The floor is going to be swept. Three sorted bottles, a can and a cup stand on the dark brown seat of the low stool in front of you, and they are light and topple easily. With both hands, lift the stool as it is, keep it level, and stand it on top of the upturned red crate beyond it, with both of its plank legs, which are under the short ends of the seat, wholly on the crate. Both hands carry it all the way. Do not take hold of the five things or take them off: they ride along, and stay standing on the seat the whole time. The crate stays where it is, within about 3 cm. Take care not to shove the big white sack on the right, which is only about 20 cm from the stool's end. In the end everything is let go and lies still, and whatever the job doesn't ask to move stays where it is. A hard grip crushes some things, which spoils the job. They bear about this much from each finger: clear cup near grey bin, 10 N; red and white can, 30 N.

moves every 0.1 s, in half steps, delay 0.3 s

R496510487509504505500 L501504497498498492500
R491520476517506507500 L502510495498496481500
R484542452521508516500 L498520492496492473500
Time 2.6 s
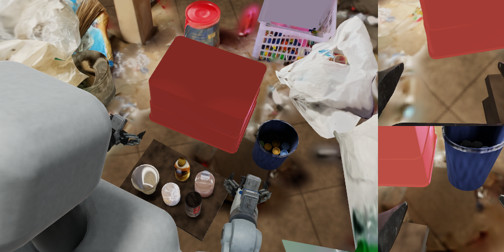C561 R552760340523561576596500471102e515701194 L453761392541560568584504446102e372705264

R482548444527510520500 L495528489492490469500e482488495
R482554435526510521500 L495530489490492465500e473488504
R480554434525508524500 L495530489492494469500
R482546440526504525500e496482482 L496530487489494468500
R482546440524502526500e507488488 L497528488488494466500e488496508
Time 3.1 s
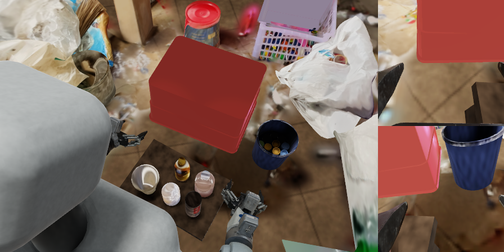C561 R548764333521545586593518468102e509697188 L455763391551552569585482450102e372704262

R479542442520498528500 L494528492486496467500e481496516
R475538443517494532500 L497532488485500469500
R477530447516492532500 L497526493486498467500
R479526448513492532500 L496524495486498467500
R479522452511490532500 L496526495483498468500e492506526
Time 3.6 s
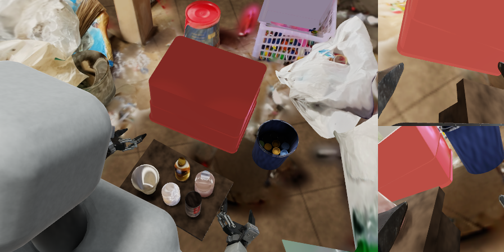C561 R542772320513528595584548474102e507694185 L456768388563541566576452456102e369703263

R478520455508488534500 L496526495483500468500e489506532
R477516456506488535500 L498524492483502470500
R473514458506488535500 L500528491481502469500
R469514459504486536500 L501526493481504469500
R469514459502486537500 L499526494479504470500
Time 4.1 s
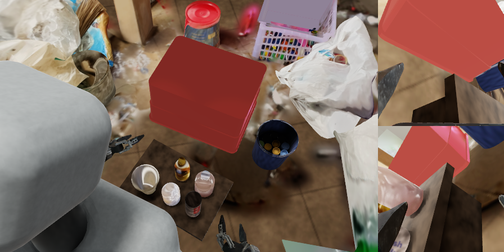C561 R536776308497518598566574489102e511693185 L456772386574528561557425465102e369705268

R469512459501488535500 L499526494477504471500e500512542
R467514458501488535500 L499526494477506471500e500510547
R465514459499488536500 L500526491478508473500
R468514462499488534500 L499524494479508475500
R479510475499492521500 L496520497486504485500
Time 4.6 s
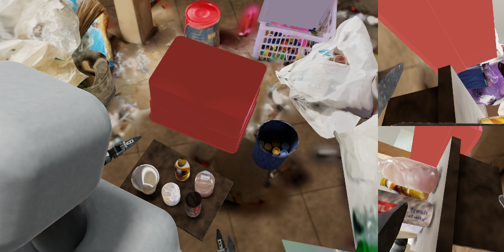C561 R528778299481509598539592499102e516694186 L458776384583515554531407479102e371708275

R486510480499494516500 L497516499490504489500
R484506481500494518500 L500512496489504487500
R484508481499494516500 L499512498488504488500
R485508483500496513500 L499510498489504490500
R489506487499496512500 L499508498492502493500
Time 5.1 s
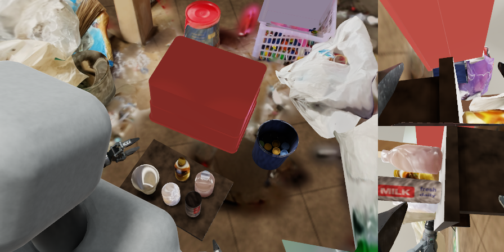C561 R521780292471503596517599502102e519696189 L458780382588506548512401491102e374711284

R490506489498496510500 L499508498495502494500
R490504489500496509500 L499508498494502492500e493498528
R491504486501498511500 L500508500492502493500e492498530
R492506488498498510500e517502507 L500510496494504496500
R493506495e517498503 L501504497
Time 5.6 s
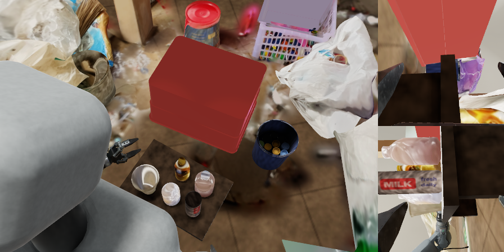C561 R518781288467500594506600502102e520697191 L458781381589502545503400498102e375712288

R495504498
hold
hold
hold
R494500510500498500485 L513500498500500500485
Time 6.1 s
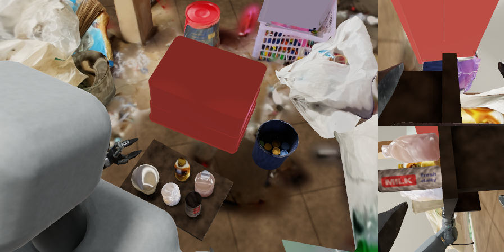C561 R517782287466499594500600501102e523697192 L458782381590501544501400501102e374712292

R486498522500496500485 L525498497500502500485
R482494533502496499461 L536496496502502499461
R483494535502498499469 L537494498502500499469
R483496530502500499480 L531496496500500500479
R487496524501500502495 L524496495500500500494e498500505
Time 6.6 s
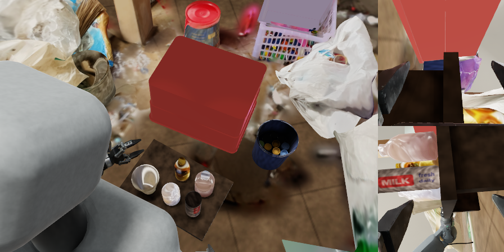C561 R516782289465500594501600501085e523698192 L461783381590501543501400501086e375712292

R489496519 L516498497e495498509
R491496518500500500478 L517502494500502500478
R492498515502500499478 L515498499502500499478
R492496515503500501485e507504505 L515498499502500499484
R492498515e507502505 L515500495
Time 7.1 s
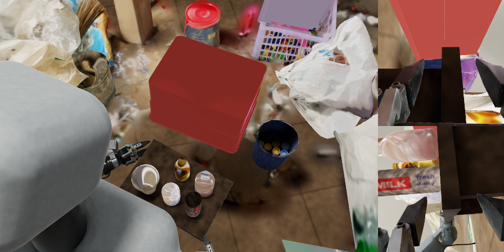C561 R513782295464500593501600501057e522699193 L467782380590501543501400502057e376713292

R494500510 L510500497
R498498505500500500461 L506500499500500500463
R499498503500500500461 L504500500500500500463e494498505
R498498501500500500473 L504498500500500500474e494498505
R498500501500500500479 L504500498501500502479
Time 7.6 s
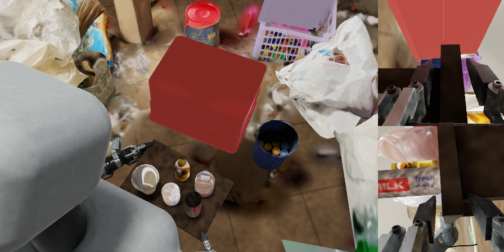C561 R512782298464499593501600501033e522699194 L470782380590501543500400501032e377713292

R500500500500500500479 L504500498501500502479
R500500500500500500479 L502500499500500500479
hold
hold
hold
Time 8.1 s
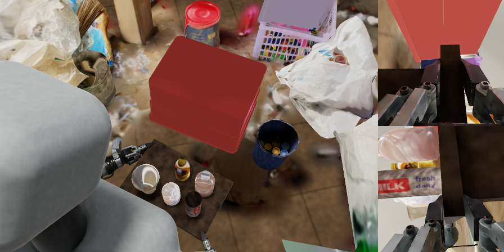C561 R512781298464499593501600502022e522699193 L470782380590501543501400501022e376713292

hold
R500488500 L500488500
R501474502 L501476502
R501448506 L503446505
R502424514 L504420513
R507396528506504499490 L508388525505500493490
R509382533506508499490 L509374529505500493490
R511376537507514501490 L509368533506498495490e452472488
R513374540507518501490 L511366537506498495490e452472497
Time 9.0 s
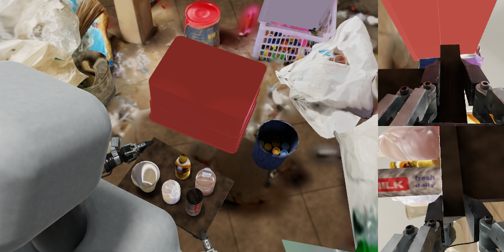C561 R512773298465502594501600498022e523692186 L470775380590505543504400503022e371710288

R515376546507522501490 L513368540506498495490
R518378551507524501490 L513370545506498495490
R520380559507528501490 L512374552506496495490
R521382563507530501490e424482481 L512376557505496493490e476486529
R525386570507534501490e414496492 L512382563504496494490e479488543
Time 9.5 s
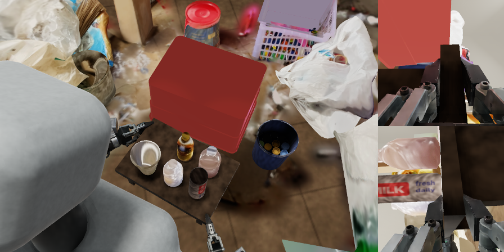C561 R515749306479502598502600498023e517680175 L472751387590505544504400503022e362704286

R530390577506536499490 L518384569506498495490
R535396583508538498490 L521388576508496494490
R533402588509538500490 L518396580506496495490
R529418584509532500490e473552540 L517414576506496495490e508502558
R525430575508524498490e503556543 L515426568506496495490e508500558
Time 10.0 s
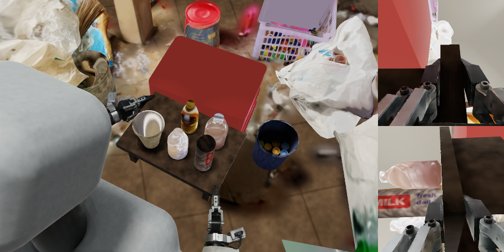C561 R521728322508503600502600497022e500678172 L475729401588505547503400504022e358702293

R522442569506522499490 L515440564505496496490
R512456543506514499490 L508456540505496496490
R514456547509512500490e528542535 L508456545505496496490
R520460559506516499490e539558552 L513460554e515502546
R520454575505516497490 L515450568505496496490e521500557
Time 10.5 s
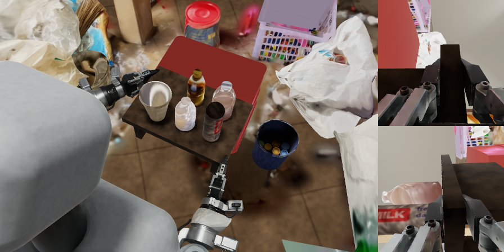C561 R528716339533502595502600497022e491690183 L478717417586504550503400503022e362704305

R510462548505510497490 L508460545505498496490
R514470547506508499490e531542551 L509470542505498496490
R518474560504512500490e540552570 L514472553
R523466576505512497490 L517464567505496496490
R511468550507506497490 L511462546505498496490
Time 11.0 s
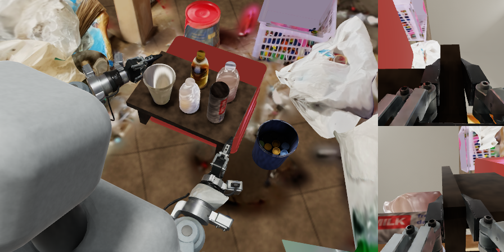C561 R533712351544502590501600497022e493701195 L481713428585504553503400503022e366704313

R513476549505504497490 L512472543
R516482561504506498490e527534571 L515478555503498496490e523494547
R521474576505506497490e533538588 L519472568503496496490e531492556
R511474550505502497490 L512468543505498496490
R508480549 L512474543505500496490
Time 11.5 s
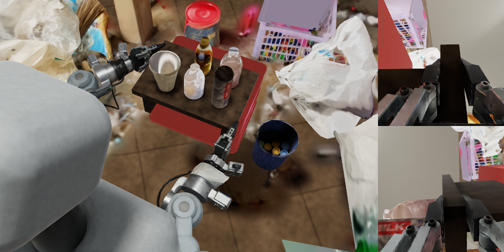C561 R538711364552502586500600497022e497710209 L484712441584504554503400503022e372705322

R514486562 L517484554502500495490
R521482576505496497490e540520574 L521478567502498495490
R521484576505496497490e546516573 L522478569505498496490
R521490576505496496490 L522484569505498496490
R515492573505498496490 L519488566
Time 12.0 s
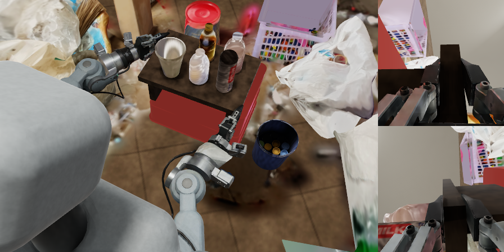C561 R543711378554502584500600497022e502716225 L487712454583504556503400503022e379704332

R514498566 L520492564e538472557
R512500561e530502557 L519494558e536468556
R508498549e535500545 L516492548
R505496538 L513494536
R503498530 L511494528
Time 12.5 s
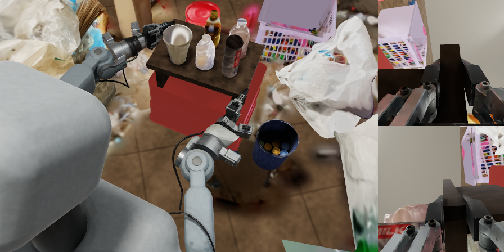C561 R548714394553501585501600498022e508719241 L491715469582504557503400502022e390700344

R501498526 L507494523
R498490519e519498516 L506486517
R498490514e523498511 L506484513e502484519
R496494511 L506488508e499484516
R495496509 L505492506
